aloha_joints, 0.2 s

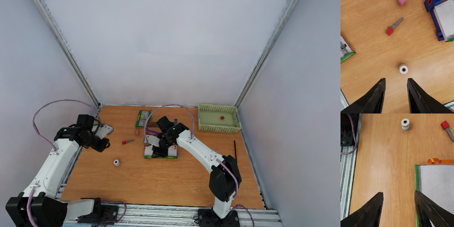R joints 41 106 94 -59 -31 -43, 259 33 180, -14 58 -80, 99 3 -15, 42. L joints 3 77 74 -68 9 26, 288 293 201, 31 -14 -94, -42 -91 0, 30. Camera -51 -64 895, 63 2 -77, 3 -100 0
[0.051, 1.352, 1.294, -1.194, 0.159, 0.452, 0.33, 0.712, 1.851, 1.642, -1.036, -0.549, -0.753, 0.46]

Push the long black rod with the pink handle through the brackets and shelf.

[0.056, 1.356, 1.295, -1.195, 0.171, 0.458, 0.33, 0.593, 1.732, 1.564, -1.236, -0.432, -0.778, 0.46]
